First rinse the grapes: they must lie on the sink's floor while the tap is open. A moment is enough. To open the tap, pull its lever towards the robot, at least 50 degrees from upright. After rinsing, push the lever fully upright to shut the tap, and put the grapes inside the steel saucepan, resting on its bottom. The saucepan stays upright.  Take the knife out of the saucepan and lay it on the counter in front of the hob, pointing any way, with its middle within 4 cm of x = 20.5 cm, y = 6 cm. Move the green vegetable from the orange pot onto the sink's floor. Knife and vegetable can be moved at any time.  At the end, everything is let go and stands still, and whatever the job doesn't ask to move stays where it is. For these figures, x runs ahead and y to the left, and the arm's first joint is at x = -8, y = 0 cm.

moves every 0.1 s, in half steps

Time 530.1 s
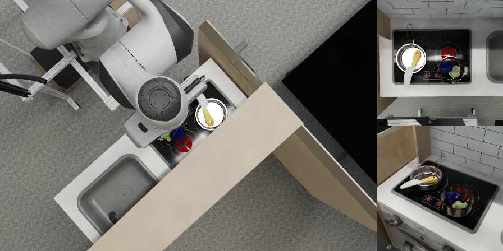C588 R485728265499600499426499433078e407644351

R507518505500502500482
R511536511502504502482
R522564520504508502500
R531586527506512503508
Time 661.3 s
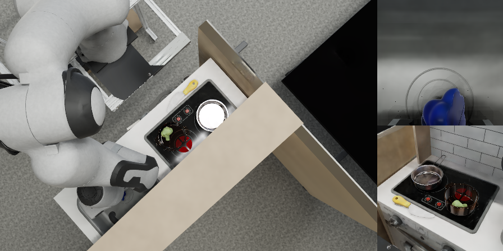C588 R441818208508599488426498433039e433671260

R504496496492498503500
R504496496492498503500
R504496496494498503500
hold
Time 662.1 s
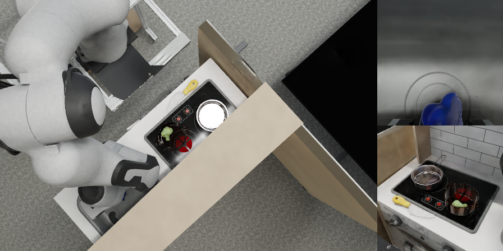C588 R442817207507599486427495432039e433671260

hold
hold
hold
hold
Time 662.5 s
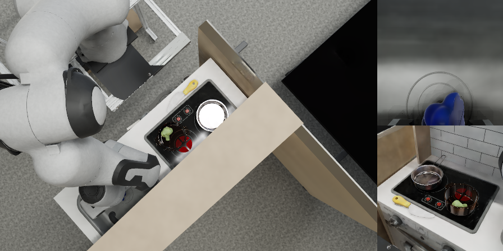C588 R442817208507599485427495432039e433671260

hold
R498502500500502500461
R498502500500500500461
R500502500500500500477
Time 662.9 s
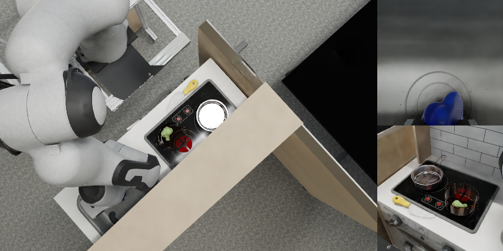C588 R442817208506599485426495432019e433671260

R500502500500500498482
R500502500500500498482
R500502500500500498482
hold
hold
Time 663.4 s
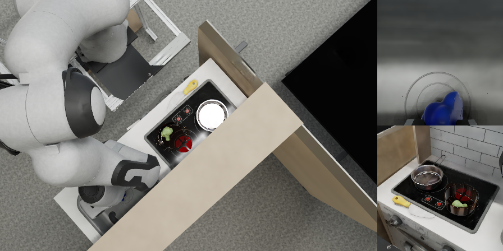C588 R442817207507599485426495432018e433671260

hold
hold
hold
hold
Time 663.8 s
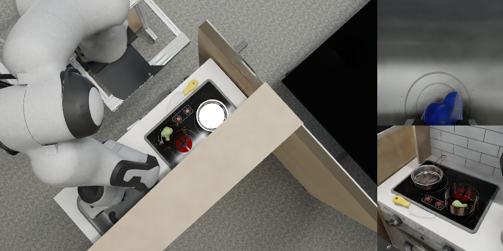C588 R442817207507599485426495433018e432671261

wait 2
R498486504
R495468509
R493446513
R492424517
R490390521
R489364527
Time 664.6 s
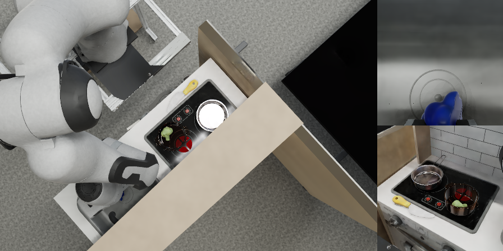C588 R441811208507598484427494432018e433666265

R490346539
R495338547
R518358564504500500490
R542380576
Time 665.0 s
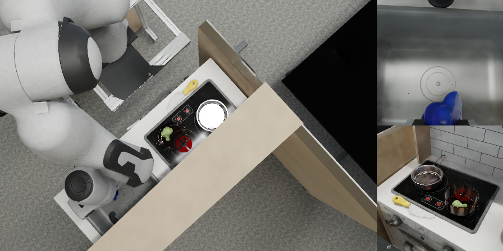C588 R441792213506598483428493431018e436652280

R552408579504500498490
R562436582504498498490
R564456582506496497490
R568470582506496499490
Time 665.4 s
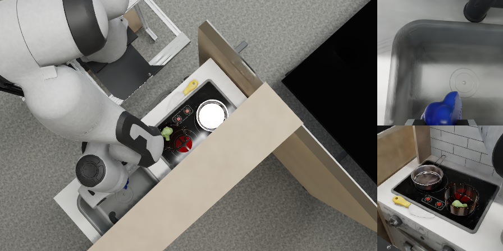C588 R450787222507598484430494429018e439646290

R550474563
R552476561502498498490
R554476561
R563476566500498498490
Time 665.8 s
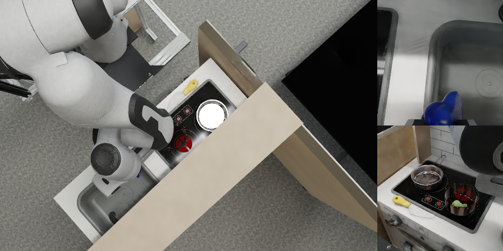C588 R458787230508599487432495426018e441645294

R552476553
R558476557
R560476560498500498490
R567476568498498498490
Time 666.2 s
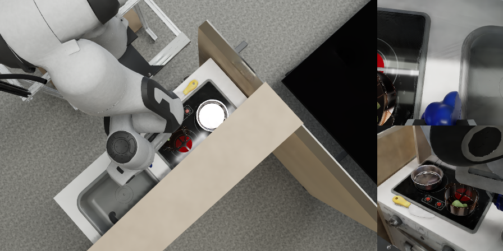C588 R468787237508599487434496425017e444644297

R552476553
R552476555496498498490
R552478555
R561478564498498498490
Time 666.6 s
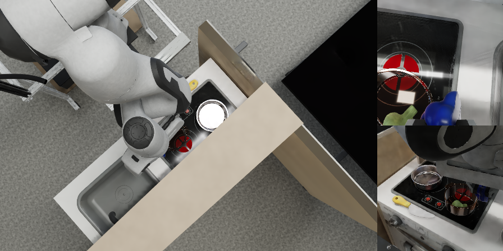C588 R477787245508599487437495423017e447643301

R548480554
R552480555500498498490
R556480555498498498490
R564482562498498498490
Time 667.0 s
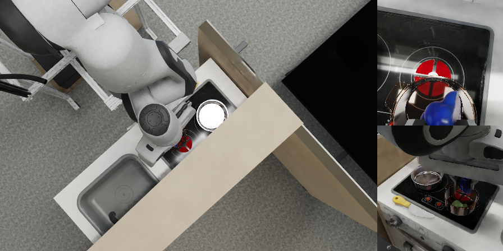C588 R485786252508599487440494421017e451643305

R552484553
R556486557
R558490557
R564494560
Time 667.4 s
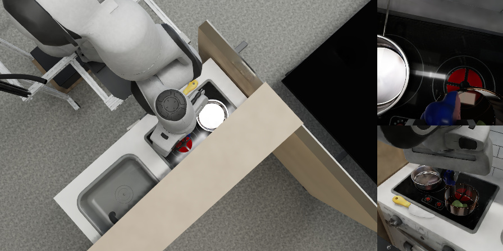C588 R494786260508599486441494420017e454643309

R551496549
R551500543
R546502534
R545504530
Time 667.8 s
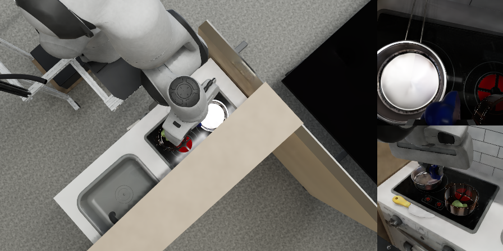C588 R502786267509599486441494419017e457643312

R543504526
R536504523502506500490
R525502514502506500490
R521502512502508500490
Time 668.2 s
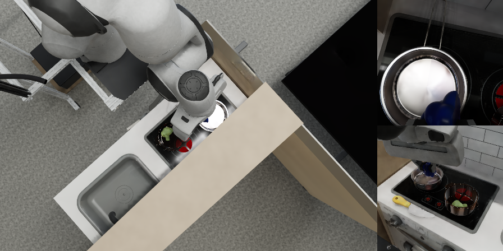C588 R506787270510599486442494419017e460644314

R521500514502508500490
R524500518502508500490
R526500520502506500490
R524500518502506500490
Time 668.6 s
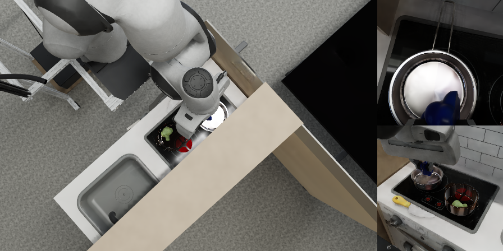C588 R509788271510599486442494419017e461645314

R521500514502506500490
R515500511502508500490
R511498509502508500490
R509498509502508500490
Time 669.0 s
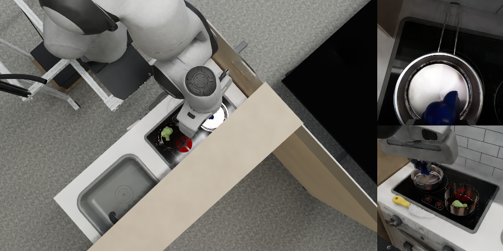C588 R510788272510599486442494419017e463645315

R509496507502506500490
R507496505502506500490
R507496505502506500490
R504496504502506500490
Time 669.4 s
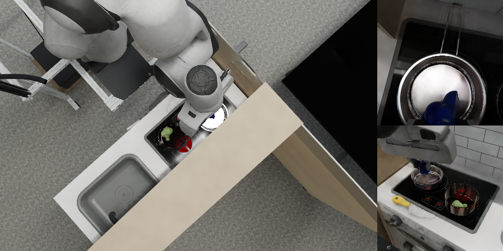C588 R511788273510598486441494420017e463645315

R502498504
hold
hold
hold
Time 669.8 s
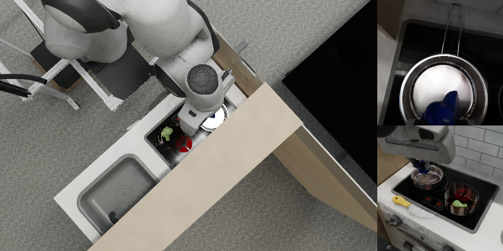C588 R511788273510599486439494421017e463645316

hold
hold
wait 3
R509506489
R518516478
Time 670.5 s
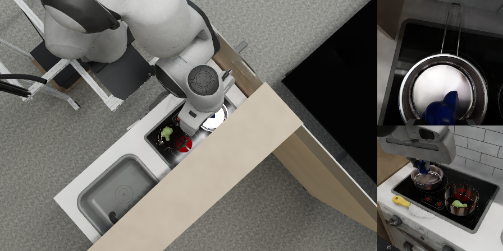C588 R511788273509599486439495421016e463645315

R518530476
R514540477
R508540483
R505540487
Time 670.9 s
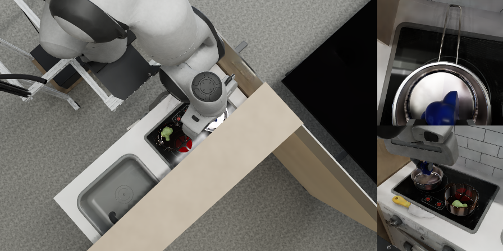C588 R513791270509599488438496422016e466647312

R505536491
R505534491
R503530492496496496490
R503530492496496496490
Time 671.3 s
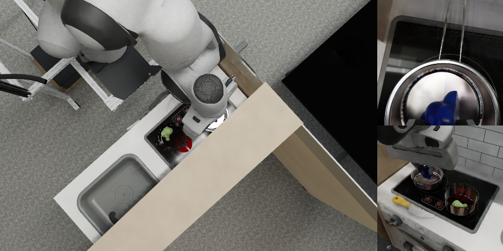C588 R513795270508599488438495422016e469649310

R503528492496496496490
R503526492496496496490
R505520493496496496490
R505516493496496496490
